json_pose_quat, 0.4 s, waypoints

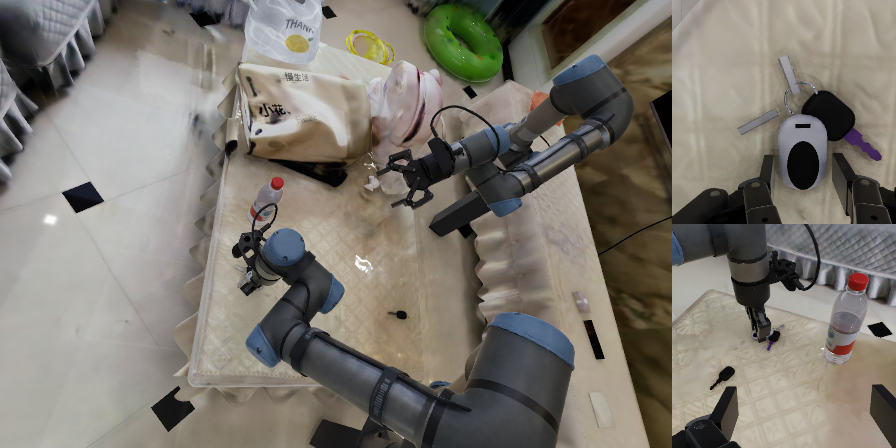R 449 102 294, 43 70 -57, 85 -53 0, 87. L 547 405 19, 0 -1 -100, -15 -99 1, 41. Camera 542 692 957, -6 -53 -84, -77 -52 38
{"right": {"position": [0.449, 0.102, 0.294], "rotation": [0.224, -0.776, -0.429, -0.404], "gripper": 0.087}, "left": {"position": [0.547, 0.405, 0.019], "rotation": [0.003, 0.997, -0.074, -0.001], "gripper": 0.041}}

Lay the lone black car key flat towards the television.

{"right": {"position": [0.450, 0.102, 0.294], "rotation": [0.225, -0.776, -0.432, -0.401], "gripper": 0.088}, "left": {"position": [0.517, 0.391, 0.068], "rotation": [0.003, 1.000, 0.003, -0.001], "gripper": 0.087}}
